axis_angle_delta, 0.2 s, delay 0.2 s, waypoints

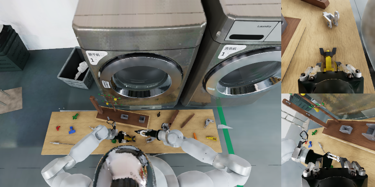R 369 -4 295, 30 81 -50, 32 -58 -75, 45. L 352 68 125, 1 -61 -79, -100 -1 0, 32. Camera 41 -41 1491, 47 1 -88, -3 -100 -2

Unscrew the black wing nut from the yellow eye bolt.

right position: 0.0 0.0 0.0; rotation: -0.96 -0.28 -0.06 0.1; gripper: 4.4
left position: 0.1 -0.2 -0.3; rotation: -0.10 0.98 0.19 0.5; gripper: 0.0
